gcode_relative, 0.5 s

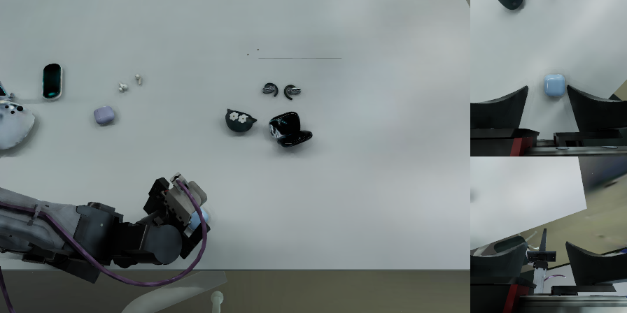R 275 -442 305, 47 0 -88, 1 -100 0, 87. L 156 171 27, 76 -29 -58, -43 -89 -11, 87. Camera 4 2 706, 42 16 -89, 35 -94 -1

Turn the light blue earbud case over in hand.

T2 G91 G1 X-1.6 Y1.4 Z0.3 A9.1 B18.3 C1.8 S87.0
